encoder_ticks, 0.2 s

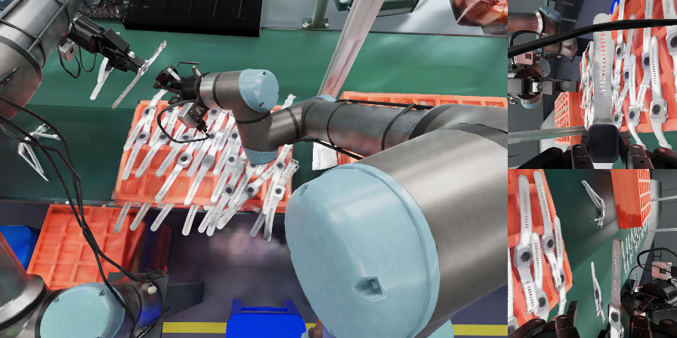R joints 113 -66 113 -191 -54 67, 505 227 219, 37 79 -48, 21 44 87, 50. L joints 99 -48 63 -55 -141 56, 607 320 202, -35 -84 -41, 15 38 -91, 35. Camera 72 -6 755, 39 1 -92, 2 -100 0
3336,1299,3334,-123,1430,2808,50,3172,1504,2759,1418,440,2682,35

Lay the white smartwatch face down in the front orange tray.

3338,1345,3319,-231,1451,2855,50,3187,1524,2733,1532,422,2779,0
